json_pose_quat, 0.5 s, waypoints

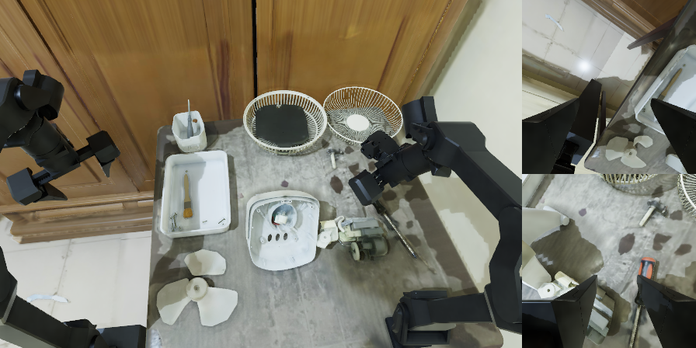R 300 -283 123, 30 30 -91, 53 -84 -11, 46. L 314 325 181, 7 0 -100, 53 -85 4, 86. Camera -61 -6 710, 57 -5 -82, -9 -100 0
{"right": {"position": [0.300, -0.283, 0.123], "rotation": [0.107, -0.941, -0.259, -0.187], "gripper": 0.046}, "left": {"position": [0.314, 0.325, 0.181], "rotation": [0.009, 0.960, 0.278, 0.031], "gripper": 0.086}}

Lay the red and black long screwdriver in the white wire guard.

{"right": {"position": [0.262, -0.360, 0.063], "rotation": [0.098, -0.963, -0.152, -0.202], "gripper": 0.047}, "left": {"rotation": [0.009, 0.960, 0.277, 0.031]}}
